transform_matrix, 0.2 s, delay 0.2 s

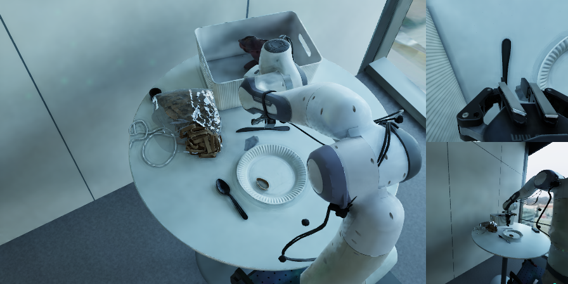R 524 -172 54, -2 -2 -100, -85 52 1, 36. Camera -97 450 1206, 47 -31 -83, -55 -84 0
matrix: -0.521 -0.853 -0.022 0.524 -0.853 0.521 -0.018 -0.172 0.027 0.009 -1.000 0.054; gripper: 0.036

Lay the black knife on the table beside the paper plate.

matrix: -0.504 -0.864 -0.004 0.537 -0.864 0.504 0.000 -0.172 0.002 0.004 -1.000 0.030
